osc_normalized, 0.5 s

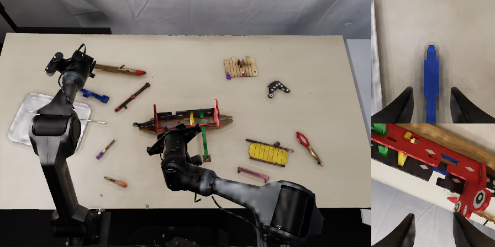R 276 22 159, 74 5 -67, -35 88 -31, 36. L 490 394 50, 19 46 -87, 92 -39 0, 33. Camera 7 2 933, 34 -2 -94, 0 -100 2

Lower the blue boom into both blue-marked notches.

[0.000, 0.000, 0.000, 0.000, 0.000, 0.000, 0.22, 0.029, 0.100, -0.144, 0.000, 0.000, 0.000, 0.31]
